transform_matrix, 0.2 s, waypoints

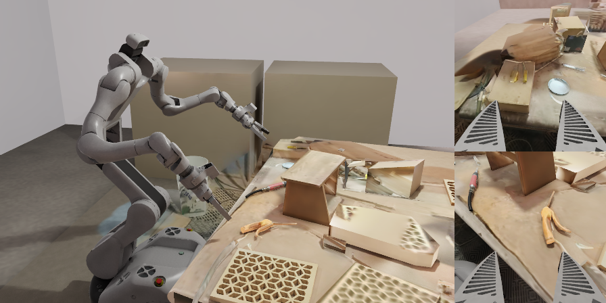R 494 -342 82, 52 32 -80, 52 -85 0, 119. L 559 513 137, 79 -1 -62, -1 -100 0, 119. Base. Camera 822 -1753 867, -20 92 -34, 98 22 0
right matrix: 0.677 0.524 0.517 0.494 0.418 -0.851 0.317 -0.342 0.606 0.001 -0.795 0.082; gripper: 0.119
left matrix: 0.617 -0.014 0.787 0.559 -0.012 -1.000 -0.009 0.513 0.787 -0.004 -0.617 0.137; gripper: 0.119
base: 0.000 0.000 0.000

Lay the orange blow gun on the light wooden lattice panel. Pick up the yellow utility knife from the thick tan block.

right matrix: 0.677 0.525 0.515 0.494 0.420 -0.851 0.315 -0.342 0.604 0.004 -0.797 0.081
left matrix: 0.616 -0.012 0.787 0.559 -0.014 -1.000 -0.004 0.513 0.787 -0.008 -0.617 0.137
base: 0.010 -0.001 0.003
